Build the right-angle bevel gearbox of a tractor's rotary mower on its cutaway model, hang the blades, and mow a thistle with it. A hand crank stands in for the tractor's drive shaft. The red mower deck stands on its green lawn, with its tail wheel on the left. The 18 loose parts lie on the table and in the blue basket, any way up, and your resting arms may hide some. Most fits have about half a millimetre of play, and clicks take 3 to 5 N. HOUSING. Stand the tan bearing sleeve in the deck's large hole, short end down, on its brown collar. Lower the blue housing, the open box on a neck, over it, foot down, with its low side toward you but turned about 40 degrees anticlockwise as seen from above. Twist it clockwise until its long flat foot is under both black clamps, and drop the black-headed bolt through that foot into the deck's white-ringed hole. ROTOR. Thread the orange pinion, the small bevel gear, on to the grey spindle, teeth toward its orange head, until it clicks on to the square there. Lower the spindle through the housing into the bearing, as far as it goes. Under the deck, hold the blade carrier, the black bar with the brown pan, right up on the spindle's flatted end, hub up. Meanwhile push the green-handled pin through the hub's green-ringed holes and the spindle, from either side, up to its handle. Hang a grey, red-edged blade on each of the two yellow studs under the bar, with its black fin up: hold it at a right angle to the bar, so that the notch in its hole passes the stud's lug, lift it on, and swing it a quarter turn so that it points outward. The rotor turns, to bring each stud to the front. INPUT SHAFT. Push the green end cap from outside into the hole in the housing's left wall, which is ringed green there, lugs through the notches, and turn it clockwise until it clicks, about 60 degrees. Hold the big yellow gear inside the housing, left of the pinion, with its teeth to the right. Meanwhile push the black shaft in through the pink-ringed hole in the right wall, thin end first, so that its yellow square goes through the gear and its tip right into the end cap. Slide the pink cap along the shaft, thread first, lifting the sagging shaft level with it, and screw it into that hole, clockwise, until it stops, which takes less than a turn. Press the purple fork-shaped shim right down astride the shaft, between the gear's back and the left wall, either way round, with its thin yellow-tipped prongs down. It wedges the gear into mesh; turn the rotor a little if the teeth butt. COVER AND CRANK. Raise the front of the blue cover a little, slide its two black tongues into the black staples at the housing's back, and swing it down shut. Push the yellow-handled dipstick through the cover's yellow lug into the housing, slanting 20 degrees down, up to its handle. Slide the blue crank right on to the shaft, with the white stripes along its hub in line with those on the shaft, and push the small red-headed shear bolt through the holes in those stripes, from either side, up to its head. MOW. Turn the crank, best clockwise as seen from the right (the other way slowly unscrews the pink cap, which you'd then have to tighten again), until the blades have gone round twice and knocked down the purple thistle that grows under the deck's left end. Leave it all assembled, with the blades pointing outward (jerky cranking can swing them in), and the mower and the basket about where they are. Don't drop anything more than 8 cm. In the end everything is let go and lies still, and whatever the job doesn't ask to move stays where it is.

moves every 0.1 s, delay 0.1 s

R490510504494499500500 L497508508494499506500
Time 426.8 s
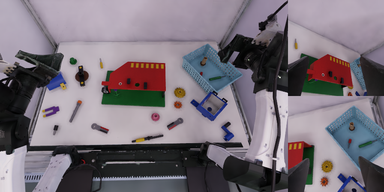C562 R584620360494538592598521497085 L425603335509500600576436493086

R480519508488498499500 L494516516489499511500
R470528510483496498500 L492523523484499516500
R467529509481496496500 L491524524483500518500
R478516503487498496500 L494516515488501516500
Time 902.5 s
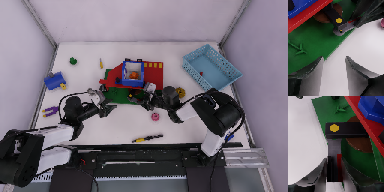C562 R492696344410525535536501593023 L462687337579521558560500420036

R500503499496500499490
R500503498496500499490
R500502498497500500490
hold
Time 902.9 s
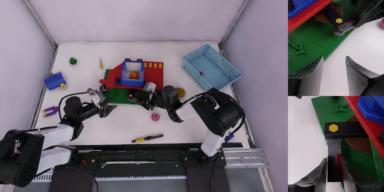C562 R492696344410527534536502593023 L462687337579521558560500420036

hold
hold
R500498499
R500494500497500500490
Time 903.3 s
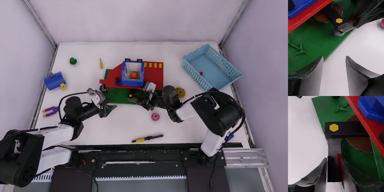C562 R492697344410527534536503593023 L462687337579521558560500420036

R500493500
R499492501
R499494501
R500497500
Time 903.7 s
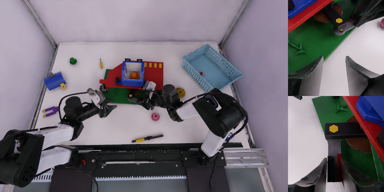C562 R492696344410528534536504593023 L462687336579521558560499420036

R500498500
R500497500
R500497500
R500496501
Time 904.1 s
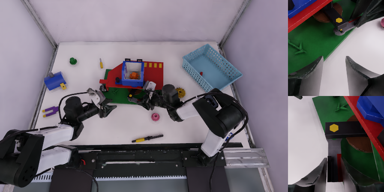C562 R492696344410528533536505593023 L462687336579521558560499420036

R500497501
hold
hold
hold
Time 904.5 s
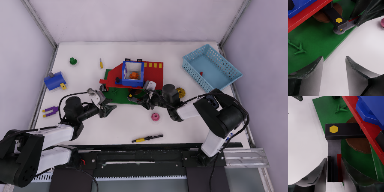C562 R492695344410528533536505593023 L462687336579521558560499420036

R499496499
R498493499
R498489499501500499490
R498488500
R500493500
hold
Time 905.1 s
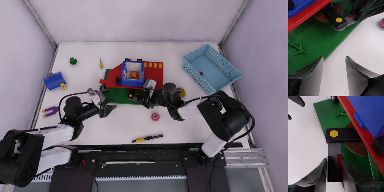C562 R492692344410528533536505593023 L462687336579521558560499420036

hold
hold
hold
hold
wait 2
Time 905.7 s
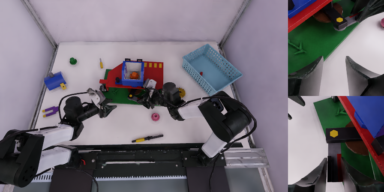C562 R492692344410528534536505593023 L462687336579521558560499420036

hold
hold
hold
hold
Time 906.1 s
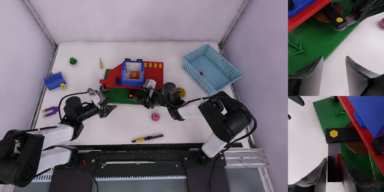C562 R492692344410528534537504593023 L462687336579521558560499420036

hold
R500498501500498500490
R502497502
R502497502
R502498501
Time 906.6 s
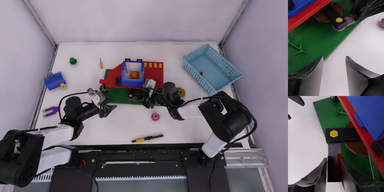C562 R492692344410529533536504593023 L462687336579521558560499420036

R501498500
R501498501
R501498501
R501498501
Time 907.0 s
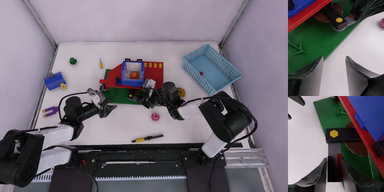C562 R492692344410529533536504593023 L462687336579521558560499420036

R501498501
R500498501
hold
hold
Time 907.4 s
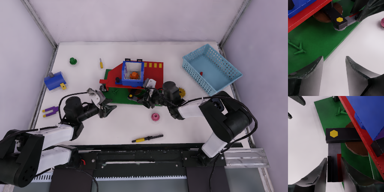C562 R492691344410529532535505594023 L462687336579521558560499420036

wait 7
R501500497503501500490
R502502493505503499490
R504502491505506499490
R508502490505509499490
R511502490503512499490
R514502490501514500490
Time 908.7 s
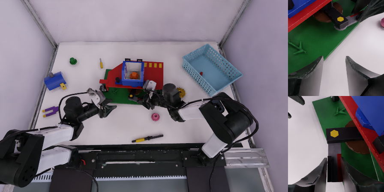C562 R493692343412529538539500592023 L462687336579521558560499420036

R515501491500515500490
R517501492500516501490
R517500494500516501490
R516501496501516501490
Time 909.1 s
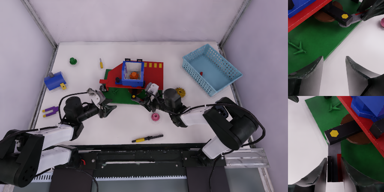C562 R497691341417529548550500586023 L462687336579521558560499420036

R516501498501516501490
R517500499501517500490
R515500500501514500490
R516500502501514500490
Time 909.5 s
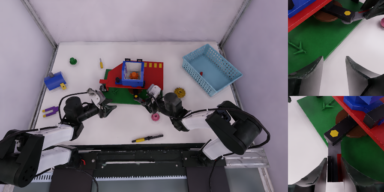C562 R499691341423529556559499581023 L462687336579521558560499420036

R517501504501515500490
R516501504501514500490
R516501505501516500490
R518501507501517500490
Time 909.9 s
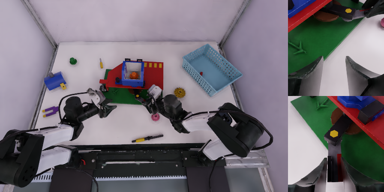C562 R500691341427530561564499577023 L462687336579521558560499420036

R518500507502516500490
R518500507502514500490
R517500506502512500490
R516500506502511501490
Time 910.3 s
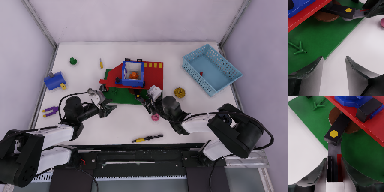C562 R500691341430530564567498574023 L462687336579521558560499420036

R515500506502510501490
R513500506501509501490
R508499505501506501490
R504499503501504500490
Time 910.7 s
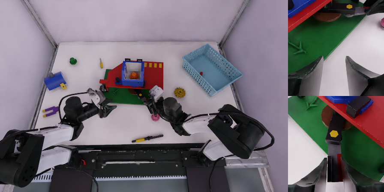C562 R504692342435529570573497569023 L462687336579521558560499420036

hold
hold
R497499498
R496499497500497501490
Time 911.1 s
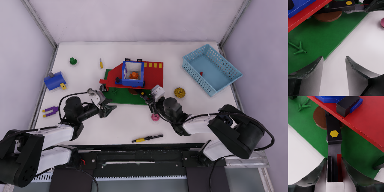C562 R505691344438529573575496566023 L462687336579521558560499420036

R496499497500497501490
R496500497500497501490
R496500497
R497499498
R497500499
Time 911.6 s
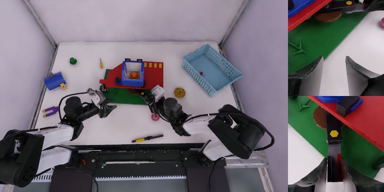C562 R505691343437529573575496566023 L462687336579521558560499420036

R498500499
R498499499
hold
hold
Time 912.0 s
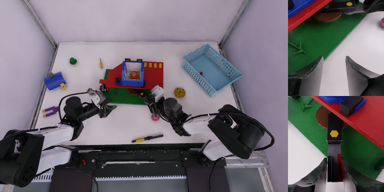C562 R504691343436529571574497567023 L462687336579521558560499420036

hold
hold
R500500501500500500514
R500500501500500500510
R500500501500500500509
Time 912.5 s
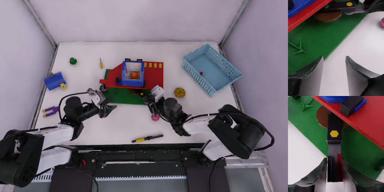C562 R504689343435525572574497568033 L462687336579521558560499420036

R502508498497500497500
R504514497495501495500
R504516497494501495500
R507516493494500494500
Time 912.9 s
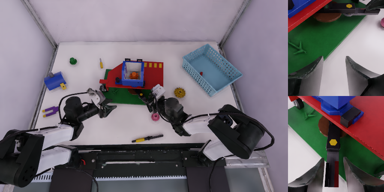C562 R503688344435523572574497568033 L462687336579521558560499420036

R509515490494500494500
R508511490495500495500
R510505488497500497500
R513503486497500497500
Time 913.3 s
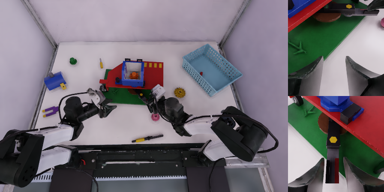C562 R504687343435524572574497568033 L462687336579521558560499420036

R512507487497500497500
R509510489496500496500
R507516492495500495500
R506521492494500494500
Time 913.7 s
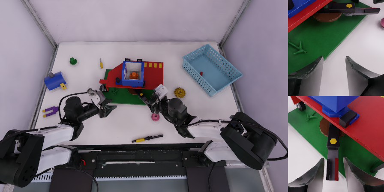C562 R505684341434522572574497568033 L462687336579521558560499420036

R506519493495500495500
R505517494496500496500
R505515494496500496500
R503511496497500497500
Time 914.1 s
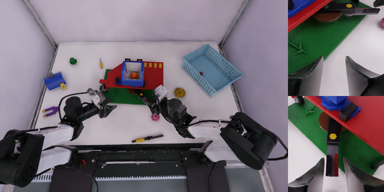C562 R507687340435526572574497568033 L462687336579521558560499420036

R501507497
R500503499
R500502499
hold
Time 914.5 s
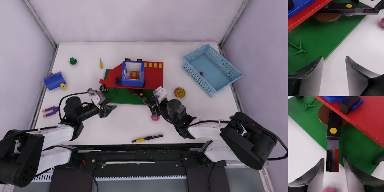C562 R507688340435528571573497568033 L462687336579521558560499420036

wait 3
R508489497500500503500 L494489503501499500510
R515479493500499505500 L488478506502498501510
R518457502501497512500 L475466501500495504508
R517438513503496519500 L465458496498493508500
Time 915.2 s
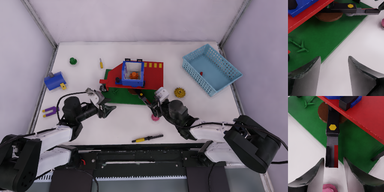C562 R510684339435526571574499568033 L459683337576521561562501422045

R514441517503494519500 L466468495493491507500
R509446514503491518500 L472488493486490506500
R505447510505489517500 L479510495480490504500
R509446509507488517500 L477517504478486504500
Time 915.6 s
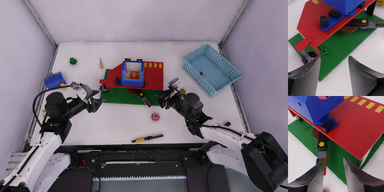C562 R517672345432514572573510567033 L450670337569524569570505429046

R514443510508488516500 L473509513483482504500
R513445508510488515500 L475499517489483504500
R515443506513487513500 L475497522492482504500
R518443502516485512500 L474497524492481504500
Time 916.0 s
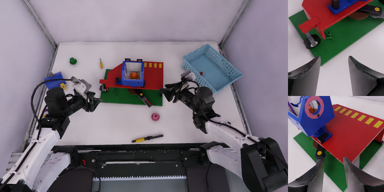C562 R525663349428503569569519570033 L444673340557536574579499439046

R520446502516485510500 L474496526493481503500
R526450501517485506500 L472494530495479503500
R528455496518484502500 L470494533496477503500
R523463493516485500500 L474494529497480503500
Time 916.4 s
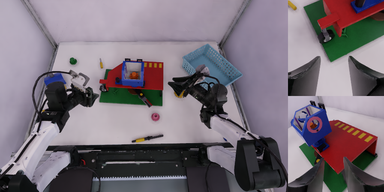C562 R534654352423490563561518577033 L437674346543544579588498453046

R524470490515486496500 L472493534498478503500
R524477487514486493500 L470490539499476503500
R525482486513488491500 L467490545500472502500
R526487488511490491500 L465489549502470502500
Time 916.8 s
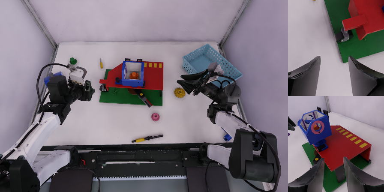C562 R544649350418486556555509583033 L430676354524551582596500472046

R514489489508491492500 L473486539504477501500
R505489492506492494500 L472485540506476501500
R501489495505495496500 L472484542507475501500
R501490498504497497500 L478484536507480501500
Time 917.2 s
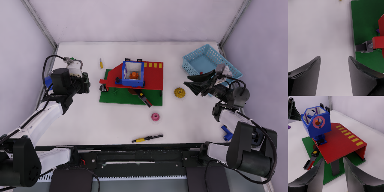C562 R547649348414487550550502587033 L422678363504554584600502494046

R502491501503498498500 L476488538508478501500
R502492502 L475489538509476502500
R502493502 L472490545510472502500
R502497502 L471492547510470502500
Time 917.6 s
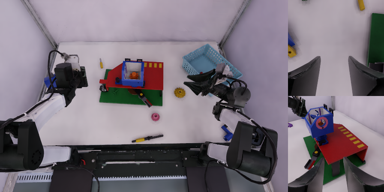C562 R546646347413487547548499588033 L414680372485553583599505514046

R502500501 L470492545511469502500
R502501501 L469491544513469502500
L470492543514469503500
L472495542514468503500
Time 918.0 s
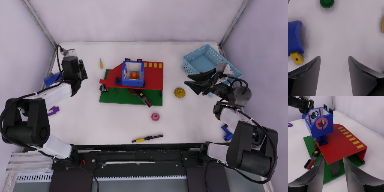C562 R547647348413487547548499588033 L406684382462549578591508540046

L474497541514468503500
L476499541514468503500
L478501541515469504500
L480502540514471504500
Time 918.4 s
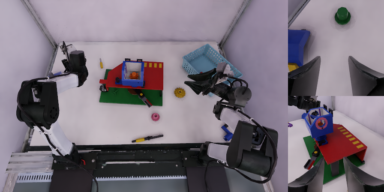C562 R547646348413487547548499588033 L399688394440542568577508563046

L485499530512476504500
L489498525510480503500
L492497520509483503500
L494499520507485503500
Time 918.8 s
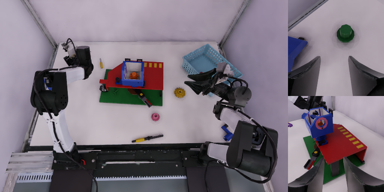C562 R547647348413487547548499588033 L395689404427534559564504577046

L496504515504487503500
L498505508501490502500
L498504505501492502500
L499503505501492502500
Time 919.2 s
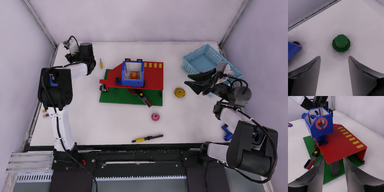C562 R547647348413487547548499588033 L394691408422531554557502582046

L499503507502492502500
L499506507501493502500
L499507506500493503500
L499506505500493503500
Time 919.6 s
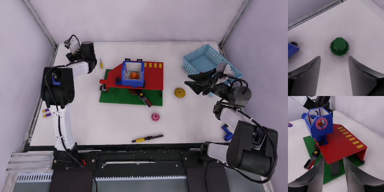C562 R547647348413487547548499588033 L394692410419529551553501585046

L500503503501494502500
L501501500500496502500
L501500499500497502500
L501500499500497502500
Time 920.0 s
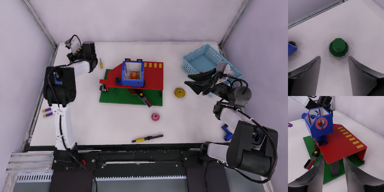C562 R547647348413487547548499588033 L393693411418528549551501586046

L501500499500497502500
hold
hold
hold
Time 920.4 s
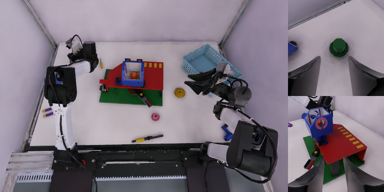C562 R547646348413487547548499588033 L394693411416527548550501587046

hold
hold
hold
hold
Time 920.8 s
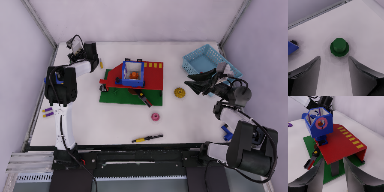C562 R547646348413487547548499588033 L394693411416527547549502587046

L492505505497499494500
L484510510495498488500
L479515515492497482500
L478521512490498479500
L480525504488498482500
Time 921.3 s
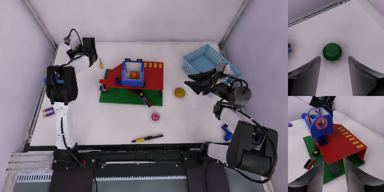C562 R547646348413487547548499588033 L390691418418535545546496589046

L487530497488500486500
L495529495489501490500
L496525497492502492500
L496518500494502494500
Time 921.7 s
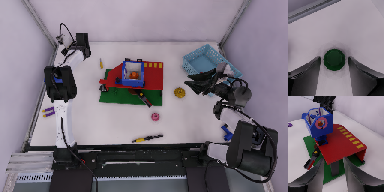C562 R547646348413487547548499588033 L386698418421547539544499590046

L497512501497502495500
L494509502498501496500
L491509501499500497500
L490510502
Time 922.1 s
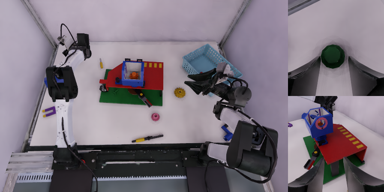C562 R547646348413487547548499588033 L387700418423550539545500589046

L491509500
L493506501
L494503501
L495501502
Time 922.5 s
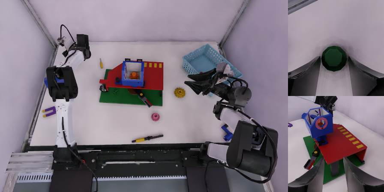C562 R547646348413487547548499588033 L386702418422550538545501589046

L495502501
L495501501
L495501501
L496501501
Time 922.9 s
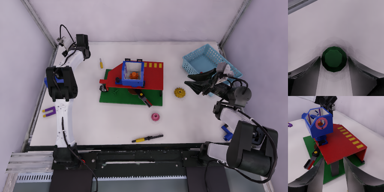C562 R547646348413487547548499588033 L385703418423551538545500589046

hold
hold
hold
L502499501
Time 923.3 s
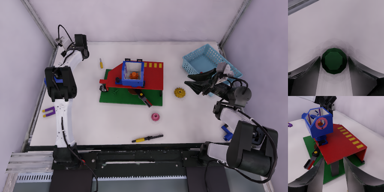C562 R547646348413487547548499588033 L384703418424552538545500589046

L502499501
L502499501
L501499501
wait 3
L501499500500500500460
L500500500500500500460
L500500500500500500460
